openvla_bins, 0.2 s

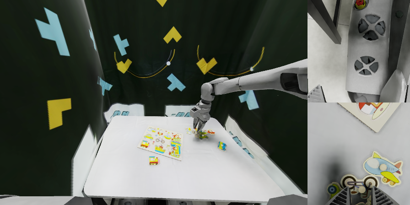R 331 203 728, -1 86 51, -36 -48 80, 29. L -199 645 378, 0 72 70, 99 -9 9, 119. Base. Camera 598, 1 -86 -51

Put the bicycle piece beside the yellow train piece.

130 128 131 129 128 128 63 128 128 128 128 128 128 254 128 128 128
